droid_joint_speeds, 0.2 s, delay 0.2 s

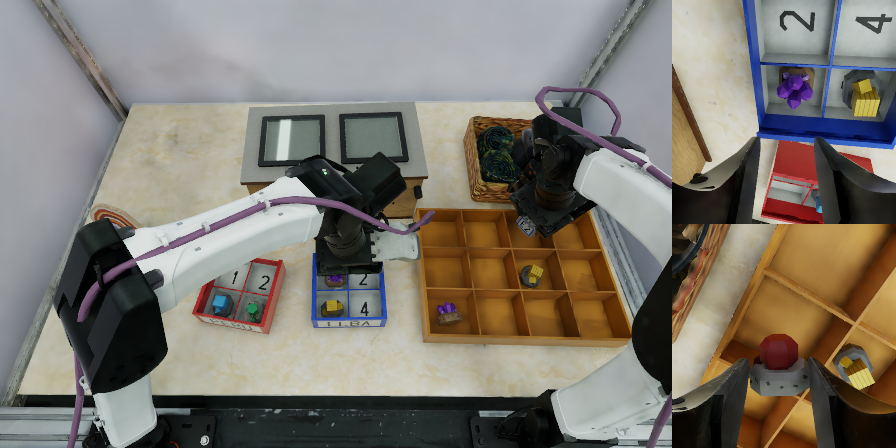R joints -2 99 72 -46 25 56, 361 -364 85, 25 -43 -87, -88 -47 -2, 42. L joints -50 114 95 -60 -1 39, 276 12 97, 13 -15 -98, -99 -2 -13, 40. Camera -5 -5 709, 50 2 -87, 0 -100 -2

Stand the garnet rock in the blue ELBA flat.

[0.00, 0.00, 0.00, 0.00, 0.00, 0.00, 0.64, 0.00, 0.00, -0.02, 0.00, -0.01, 0.01, 0.54]
